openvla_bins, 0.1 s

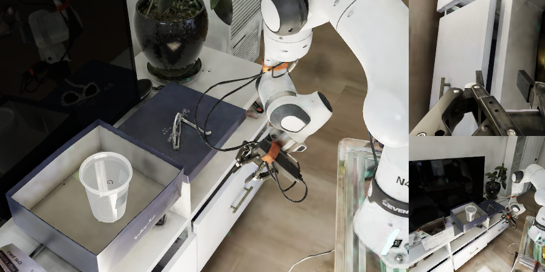R 111 116 1522, -62 60 50, -75 -64 -17, 45. Camera 1490, 0 -73 -68

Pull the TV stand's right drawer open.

125 132 138 130 136 131 132
